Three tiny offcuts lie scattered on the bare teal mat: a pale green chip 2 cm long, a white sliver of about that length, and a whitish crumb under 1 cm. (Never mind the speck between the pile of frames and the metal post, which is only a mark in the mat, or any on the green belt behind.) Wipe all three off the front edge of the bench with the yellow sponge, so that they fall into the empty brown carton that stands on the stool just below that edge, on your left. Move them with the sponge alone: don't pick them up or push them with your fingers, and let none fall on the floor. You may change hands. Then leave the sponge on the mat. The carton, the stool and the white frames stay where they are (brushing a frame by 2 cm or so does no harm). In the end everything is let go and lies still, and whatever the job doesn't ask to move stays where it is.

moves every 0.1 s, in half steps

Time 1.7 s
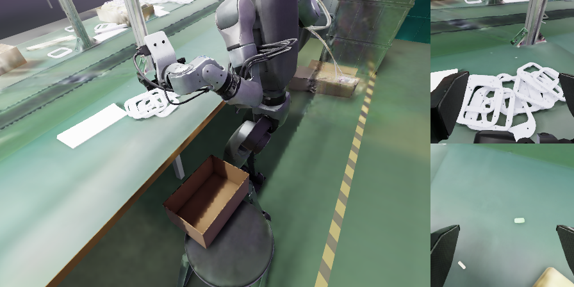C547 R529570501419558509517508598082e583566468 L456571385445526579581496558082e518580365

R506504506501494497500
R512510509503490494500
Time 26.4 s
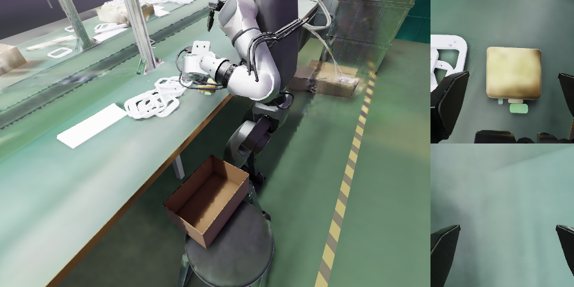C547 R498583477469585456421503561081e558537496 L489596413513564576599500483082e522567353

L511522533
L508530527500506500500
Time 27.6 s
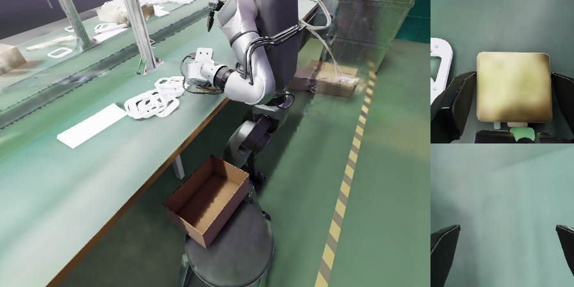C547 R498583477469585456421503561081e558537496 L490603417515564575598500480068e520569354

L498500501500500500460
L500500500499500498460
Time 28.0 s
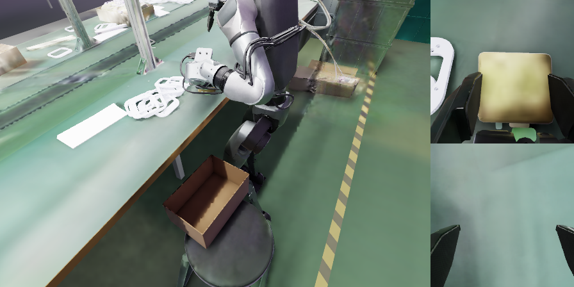C547 R498583477469585456421503561081e558537496 L490603418515564575598500480054e520570355

hold
hold
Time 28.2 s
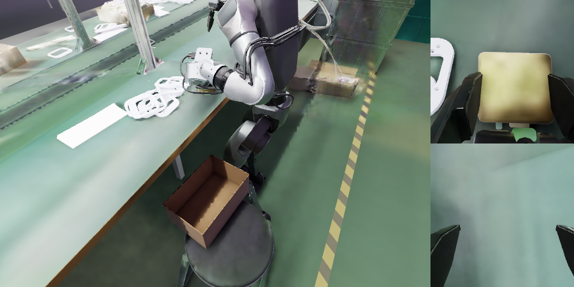C547 R498583477469585456421503561081e558537496 L490603418515564575598500480054e520570355

hold
hold
L502502495500502500490
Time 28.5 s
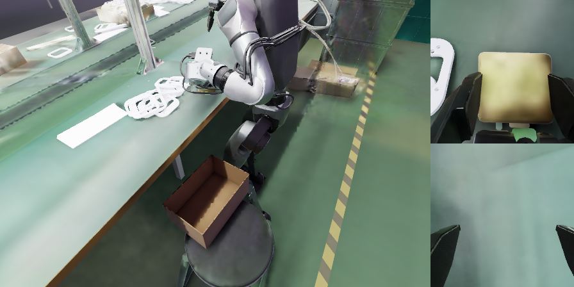C547 R498583477469585456421503561081e558537496 L490603418515564575598501480054e520569355

L501506490500506500490
L498508480498512501490
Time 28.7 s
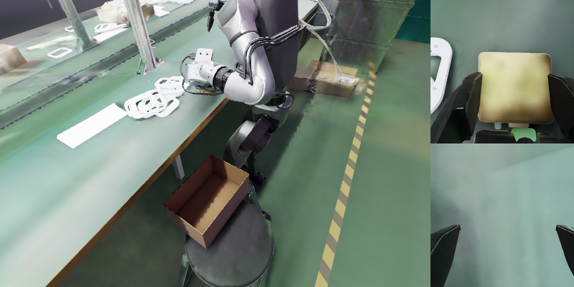C547 R498583477469585456421503561081e558537496 L490603417517564575597501477054e520569354

L496508472497518499490
L494504460499522498490
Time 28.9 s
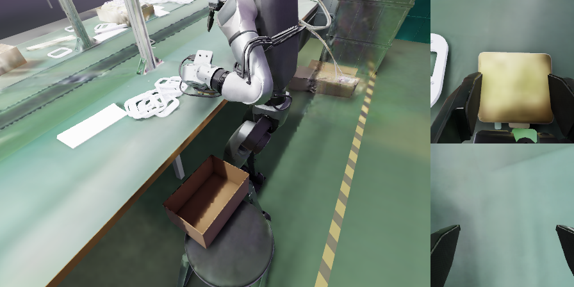C547 R498583477469585456421503561081e558537496 L490604414521565573596501471054e518568353

L491502450499524498490
L487500448500518500490
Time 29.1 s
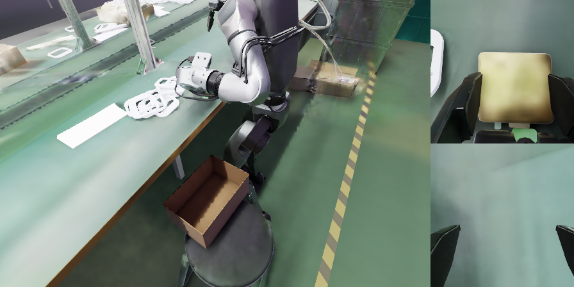C547 R498583477469585456421503561081e558537496 L490604410527565571593501463054e516567352

L485500449500514500490
L480502443500508500490e479468479
